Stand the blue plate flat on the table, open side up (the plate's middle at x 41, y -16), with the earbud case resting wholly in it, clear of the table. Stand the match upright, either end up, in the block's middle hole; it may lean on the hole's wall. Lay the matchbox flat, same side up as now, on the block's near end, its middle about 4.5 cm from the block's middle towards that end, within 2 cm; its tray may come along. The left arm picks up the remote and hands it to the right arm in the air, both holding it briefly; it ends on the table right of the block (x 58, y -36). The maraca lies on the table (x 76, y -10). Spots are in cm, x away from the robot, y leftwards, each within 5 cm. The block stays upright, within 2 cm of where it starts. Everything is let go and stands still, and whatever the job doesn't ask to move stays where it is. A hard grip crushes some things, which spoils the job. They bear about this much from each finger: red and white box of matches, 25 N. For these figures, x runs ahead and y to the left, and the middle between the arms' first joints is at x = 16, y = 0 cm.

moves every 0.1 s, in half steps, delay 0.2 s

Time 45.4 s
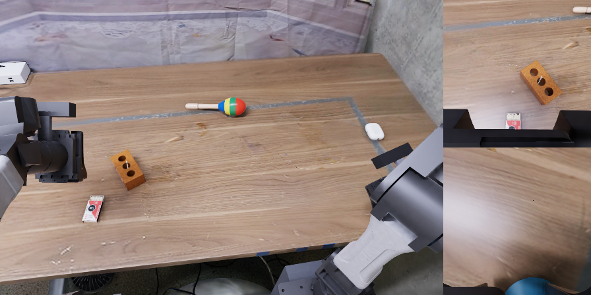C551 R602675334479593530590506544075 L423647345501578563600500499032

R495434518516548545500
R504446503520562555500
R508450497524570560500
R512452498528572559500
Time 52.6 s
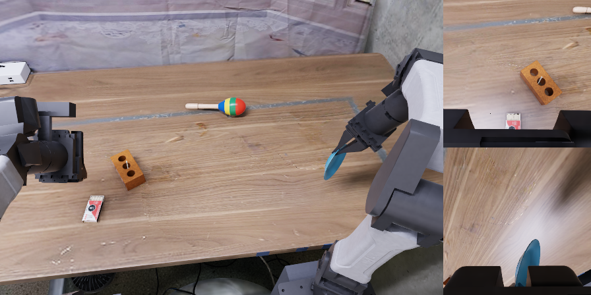C551 R564642357475595520565532431003 L423647345501578563600500499032

R467518447471442437497
R475524448475442436497
R481528453477442434497
R480534459480442430497
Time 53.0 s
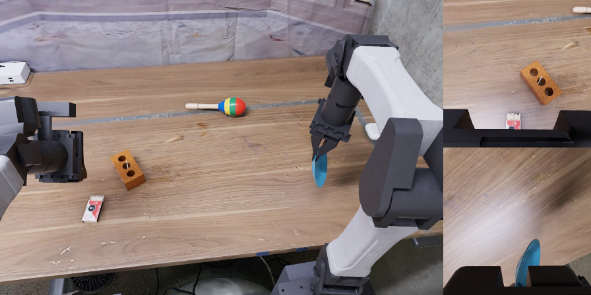C551 R553644353500600503591501458003 L423647345501578563600500499032

R479538467480440428497
R473542480486440429497
R469546489490440430497
R460546494502440432497
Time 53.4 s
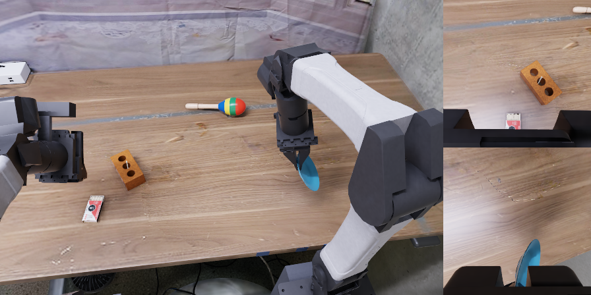C551 R544647349530595506595471494003 L423647345501578563600500499032

R451548501513438435497
R437556503522434443497
R424562507530432450497
R424572505530436460497
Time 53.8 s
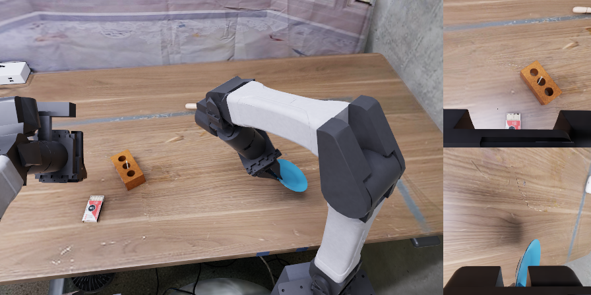C551 R534653347554581523577442527003 L423647345501578563600500499032

R427580502527442466497
R456580500522458475497
R478578501517470480497
R500568502510484487497
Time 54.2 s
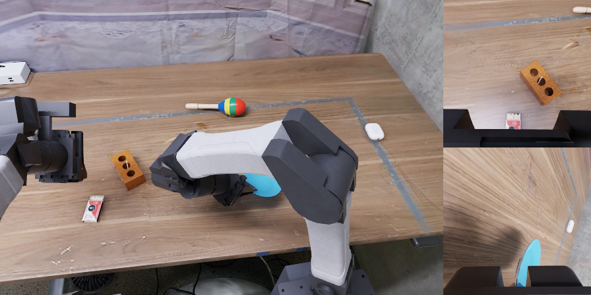C551 R521662345554565554550424542003 L423647345501578563600500499032

R505560505503494490497
R508550503501498492497
R508544501499498492497
R512536498497498492497
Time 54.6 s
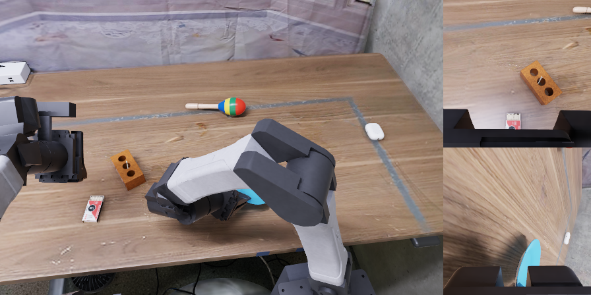C551 R519671345552559562542419542003 L423647345501578563600500499032

R512530498497500492497
R513524496497500492497
R513520496497500492497
R513518496497500492497
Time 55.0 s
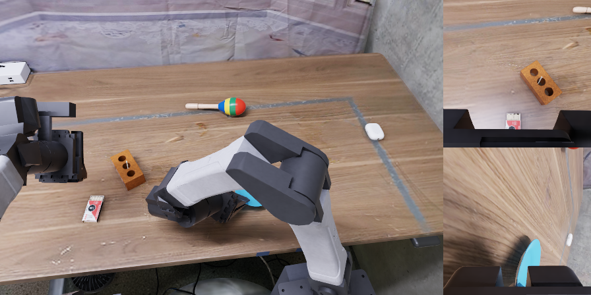C551 R519673345552558562542419541003 L423647345501578563600500499032

R513518496495500491497
R513518496495500491497
R513516496497500493497
R510510497
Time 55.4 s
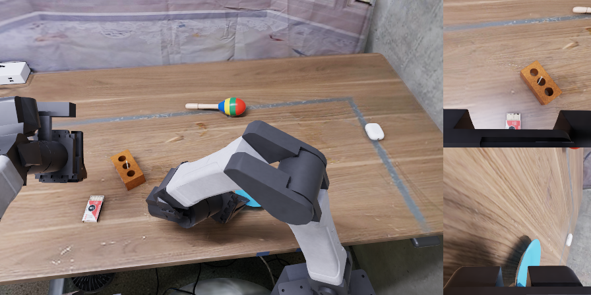C551 R519674345552558562541419541003 L423647345501578563600500499032

R504504499
hold
hold
hold
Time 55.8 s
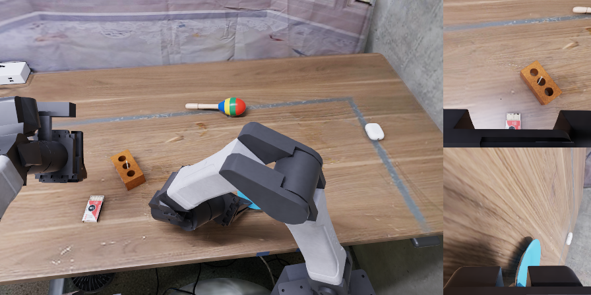C551 R520676345554557562539418542003 L423647345501578563600500499032

R500500502500500500519
R500500500498500500519
R500500500498500500518
hold
hold
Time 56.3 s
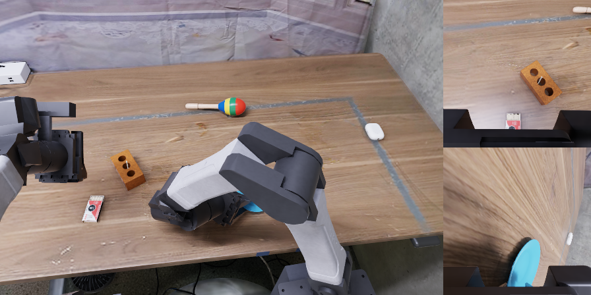C551 R520676345554557562539418542023 L423647345501578563600500499032

hold
R486488486500502502500
R470478471499504504500
R459472460496504501500
R455472447490502499500
R494448457481508503500
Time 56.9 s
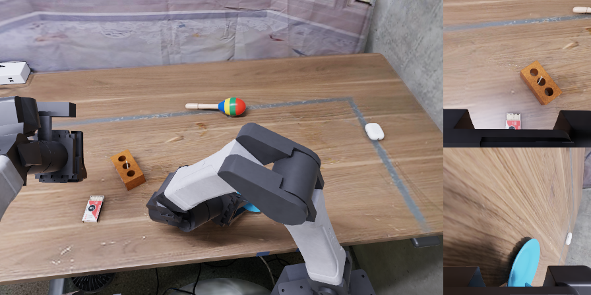C551 R519675344554557562539418542023 L423647345501578563600500499032

R531422470473514508500
R586408494462526513500
R625398516455534516500
R644404537452538523500
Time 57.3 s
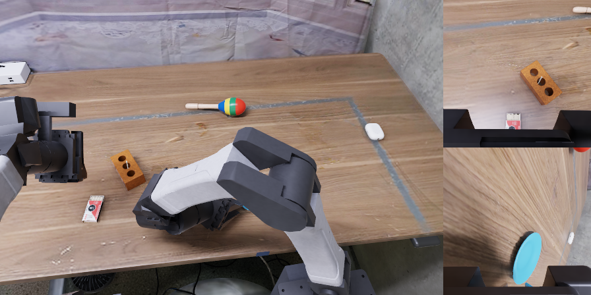C551 R514672339552561560540421546023 L423647345501578563600500499032

R639414544449534529500
R627428545454528540500
R618430548460524551500
R613442555469522558500
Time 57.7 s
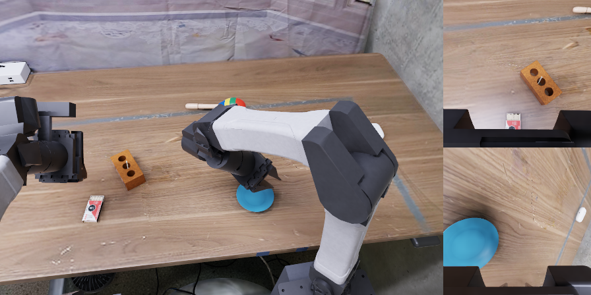C551 R537656349554578531565438544023 L423647345501578563600500499032

R612454561475518563500
R612466567485514564500
R609476570495510564500
R608488576507506562500
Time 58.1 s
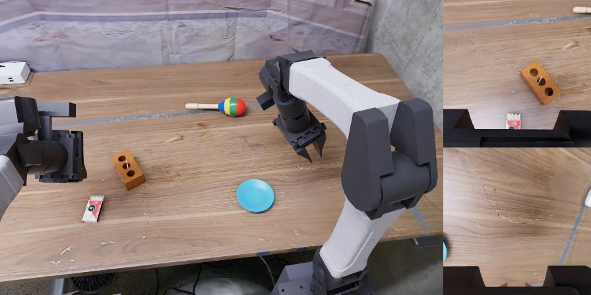C551 R561648361536593511587463532023 L423647345501578563600500499032

R608488580518506557500
R610488589531504549500
R615488598543504541500
R617498602546502531500
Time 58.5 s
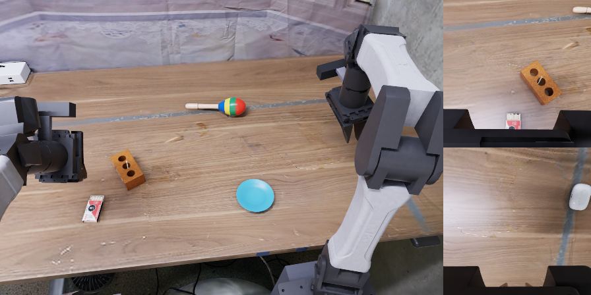C551 R585647373512599511597486518023 L423647345501578563600500499032

R621504611549502521500
R610522607547502513500
R601534600541502508500
R558550575529500508500
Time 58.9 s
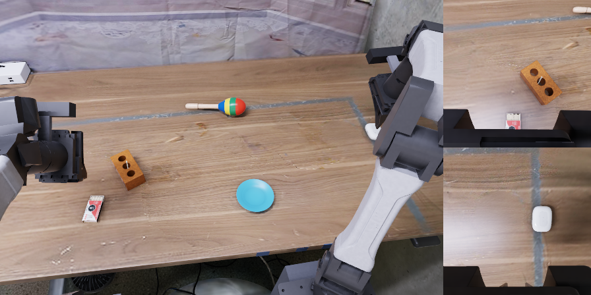C551 R607649386501596528600497508023 L423647345501578563600500499032

R526558558519498507500
R500546542511496506500
R490540529507496507500
R487528520505496507500
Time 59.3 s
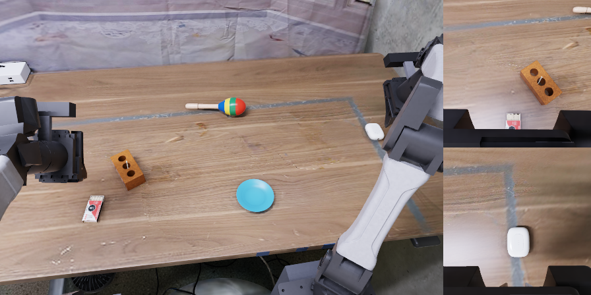C551 R618659395499592538600499505023 L423647345501578563600500499032

R486518514503496507500
R484510512503498507500
R484506510503498507500
R484506510503498507500
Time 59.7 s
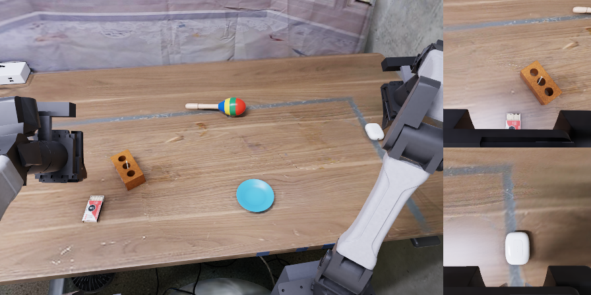C551 R618663396499592539600499505023 L423647345501578563600500499032

R484506510503498507500
R485506508501498506500
R489506504
R492504503
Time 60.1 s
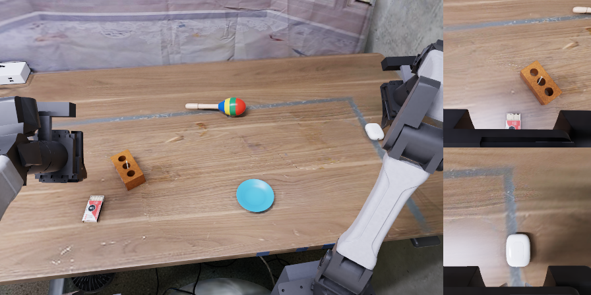C551 R618663397498592540600500506023 L423647345501578563600500499032

R496502499
hold
R500496498
R500496498
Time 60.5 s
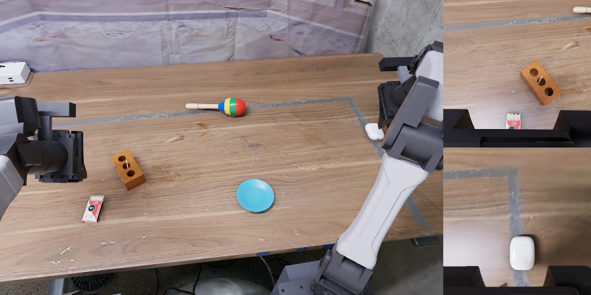C551 R616664398495591540600502507023 L423647345501578563600500499032

R500496498
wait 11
R503506507500500498540
R508516515502500498540
R509526522502500498538
R512534528502502498517
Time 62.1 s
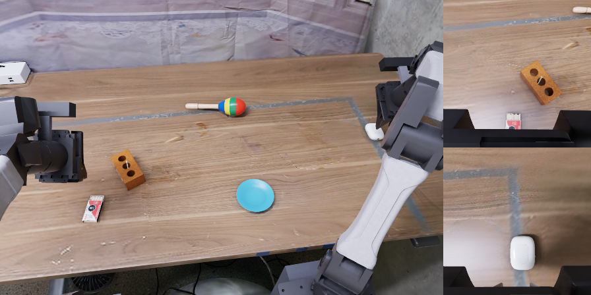C551 R616664398495592540600502507035 L423647345501578563600500499032

R513538532
R517534539507500495500
R516530541509500493500
R518528543509500491500
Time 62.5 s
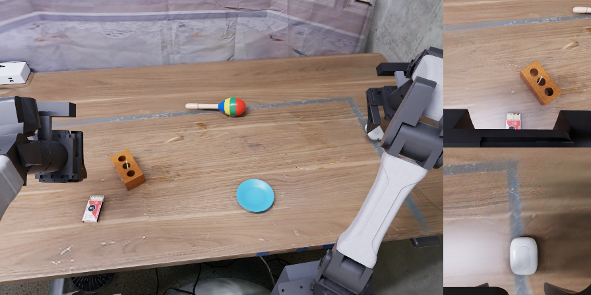C551 R616669398494593537600504506073 L423647345501578563600500499032

R516528543509500493500
R516530541509500493500
R515526535507502493500
R514522530507502493500
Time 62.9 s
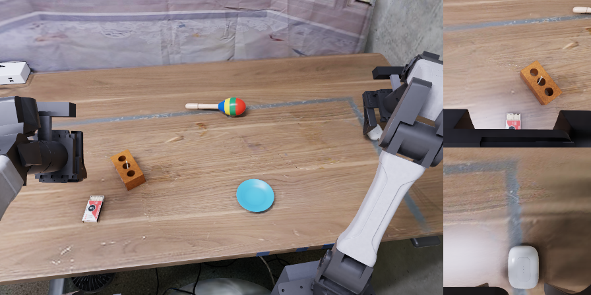C551 R616674401493592538600504507073 L423647345501578563600500499032

R514514526507500493500
R515512524507500493500
R515510522507500493500
R515508520507500493500
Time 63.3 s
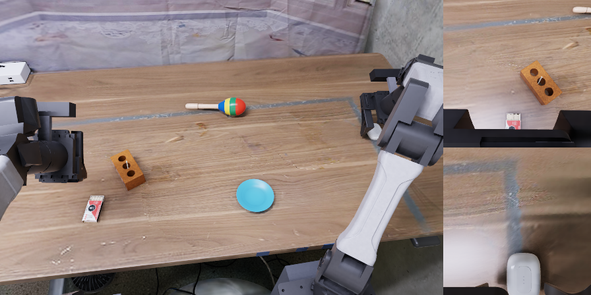C551 R616677403493592538600505507073 L423647345501578563600500499032

R513506520505500493500
R514506518505500495500
R514506518505500495500
R512506516505500495500
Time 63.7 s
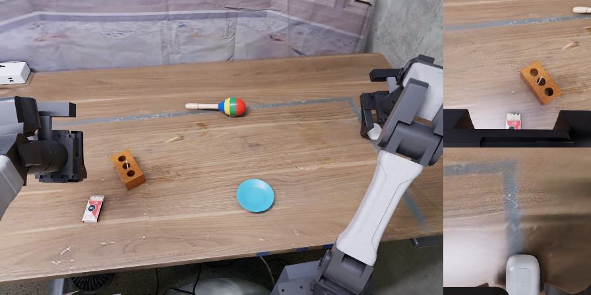C551 R616677403494592538600504507073 L423647345501578563600500499032

R510504514505500495500
R508502511503500494500
R507502507
R504502503
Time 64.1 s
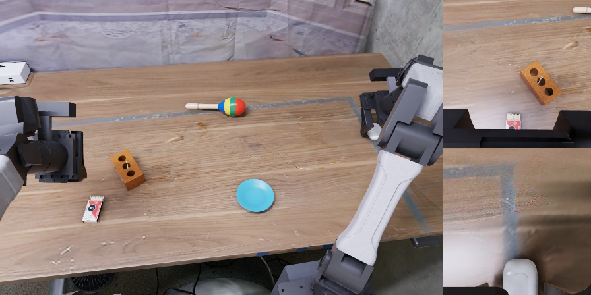C551 R617678405494592540600503507073 L423647345501578563600500499032

hold
hold
hold
hold
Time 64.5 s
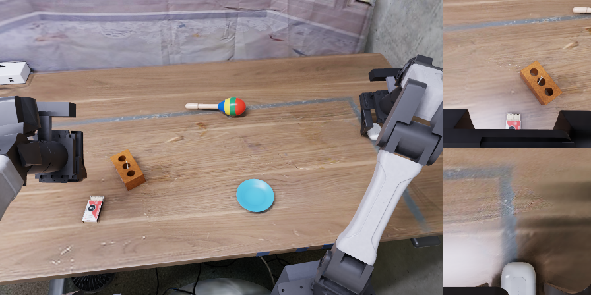C551 R617678406495592540600502507073 L423647345501578563600500499032

R500498500502500500495
R500498500500500500495
R500498498500500500490
R500500498500500500490
R498500498500500500495
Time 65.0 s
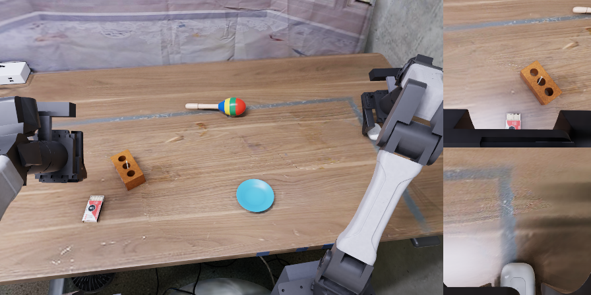C551 R618678406496591540600502507065 L423647345501578563600500499032

R498500498500500500490
R498500498500500500490
R498500498500500502490
R498500498500500502490
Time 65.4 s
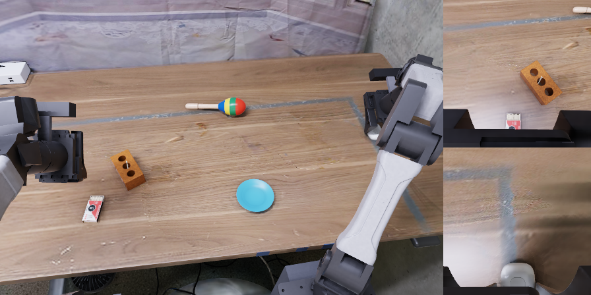C551 R618678406496591540600501507047 L423647345501578563600500499032

R498500498500500502490
R498500498500500502490
R498500498500500502495
R498500498500500502495
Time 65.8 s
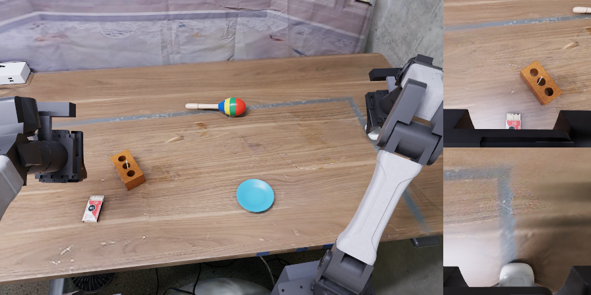C551 R618678406496591540600501507041 L423647345501578563600500499032

R500458502504498499495
R503418508507494497505
R472384482509486495500
R442358457509476495500
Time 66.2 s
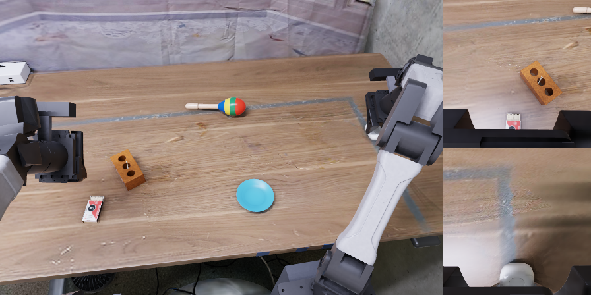C551 R618677406496591540600501507041 L423647345501578563600500499032

R395370418504466499500
R365380401502458500500
R350406395500452502500
R350428395497448504500
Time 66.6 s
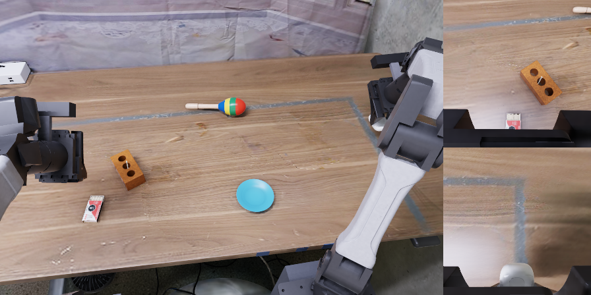C551 R614663402497590543599498512041 L423647345501578563600500499032

R354446392497448504500
R355456388497448504500
R353464386497448504500
R354468390499448504500
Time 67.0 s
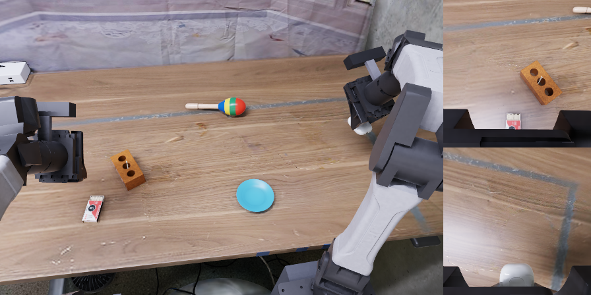C551 R589650385486590541592497538041 L423647345501578563600500499032

R356478394499452504500
R358488394499454504500
R357498396499458504500
R359506401501462504500
